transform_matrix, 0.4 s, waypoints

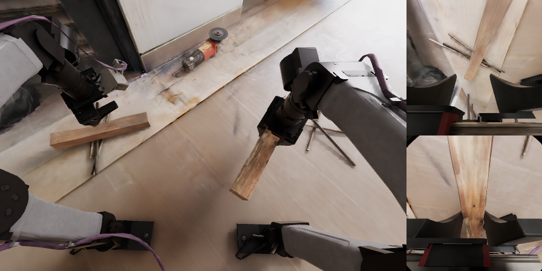R 275 -216 142, 19 -13 -97, -55 -84 0, 50. L 336 336 159, 19 10 -98, -77 -60 -21, 87. Camera 68 -15 578, 43 0 -90, 3 -100 1
right matrix: 0.815 -0.546 0.194 0.275 -0.531 -0.838 -0.129 -0.216 0.233 0.002 -0.972 0.142; gripper: 0.050
left matrix: 0.604 -0.774 0.191 0.336 -0.796 -0.598 0.095 0.336 0.041 -0.210 -0.977 0.159; gripper: 0.087

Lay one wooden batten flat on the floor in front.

right matrix: 0.639 -0.732 0.236 0.239 -0.717 -0.678 -0.161 -0.133 0.277 -0.066 -0.958 0.083; gripper: 0.008
left matrix: 0.389 -0.914 0.112 0.343 -0.919 -0.376 0.119 0.351 -0.067 -0.149 -0.987 0.114
